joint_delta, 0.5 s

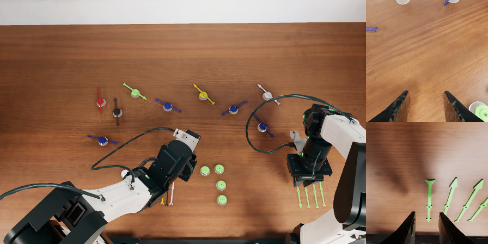R joints -11 101 51 -62 4 -11, 183 -293 33, -36 0 -93, 1 -100 -1, 23. L joints -44 88 26 16 -10 -9, 270 27 50, 62 -35 -70, -51 -86 -1, 35. Camera 9 28 897, 38 1 -92, 0 -100 -1

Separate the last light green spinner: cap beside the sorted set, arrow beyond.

R500475527473499500501 L576570625410354342499
